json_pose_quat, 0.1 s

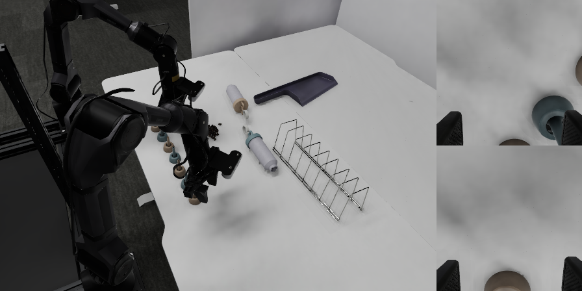R 267 -169 68, 10 -13 -99, -76 -65 1, 54. L 288 138 83, 1 -3 -100, -75 -67 1, 54. Camera 71 -662 747, 30 65 -70, 91 -42 0
{"right": {"position": [0.267, -0.169, 0.068], "rotation": [0.038, 0.906, -0.414, 0.074], "gripper": 0.054}, "left": {"position": [0.288, 0.138, 0.083], "rotation": [0.010, 0.913, -0.409, 0.010], "gripper": 0.054}}

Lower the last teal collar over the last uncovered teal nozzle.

{"right": {"position": [0.272, -0.174, 0.081], "rotation": [0.035, 0.907, -0.412, 0.074], "gripper": 0.055}, "left": {"position": [0.299, 0.144, 0.087], "rotation": [0.007, 0.910, -0.414, 0.003], "gripper": 0.055}}
